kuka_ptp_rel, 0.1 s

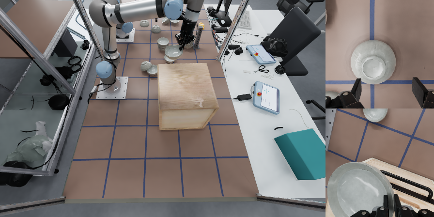R joints 81 -76 63 -68 -99 -120, 553 -370 414, -17 -13 -98, 91 37 -21, 11. L joints -56 -81 -131 -60 88 33, 379 459 136, 0 -3 -100, 2 -100 3, 75. Camera 415 -1128 997, 2 48 -88, 100 -1 2

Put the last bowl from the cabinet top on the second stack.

R: PTP_REL {A1 2.19, A2 -0.77, A3 1.68, A4 -1.35, A5 1.60, A6 8.15}
R: GRIP(0.4)
L: PTP_REL {A1 -0.02, A2 -0.50, A3 -0.57, A4 1.25, A5 -0.09, A6 -0.02}
L: GRIP(74.6)
